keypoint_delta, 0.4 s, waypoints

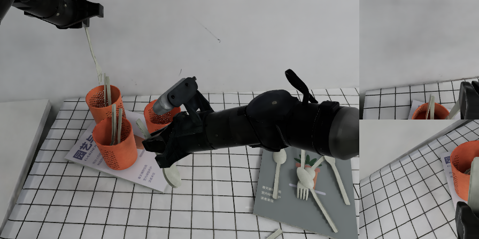R -65 379 290, -81 52 27, 44 24 87, 9. L -213 258 522, 10 65 76, 99 -2 -12, 1. Camera 580, -3 74 67, 100 4 0

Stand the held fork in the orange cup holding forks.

R500500500504503508496499492 L493543530493514489502513488
